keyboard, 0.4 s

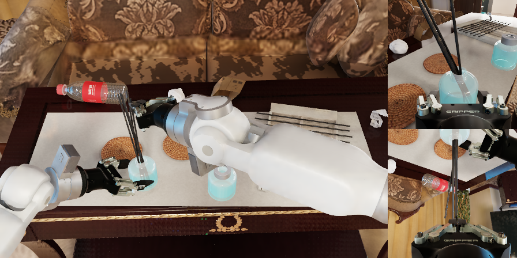R -144 634 680, -59 41 69, -78 -6 -63, 2. L -141 851 666, 71 50 50, 58 0 -82, 68. Camera 886, -2 72 69, 100 2 0

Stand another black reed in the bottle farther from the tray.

R> z14 L> x10
